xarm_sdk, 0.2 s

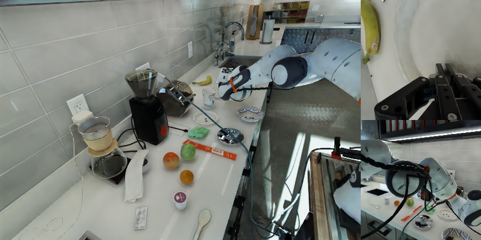R 656 -638 26, 53 -51 -68, -61 34 -72, 8. Camera 303 535 593, 43 -72 -54, -88 -47 -7
arm.set_servo_cartesian([655.9, -637.6, 25.7, -133.4, -7.6, -127.0])
arm.set_gripper_position(75)

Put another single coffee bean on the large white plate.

arm.set_servo_cartesian([665.9, -639.3, 32.8, -131.7, -8.9, -126.2])
arm.set_gripper_position(1)
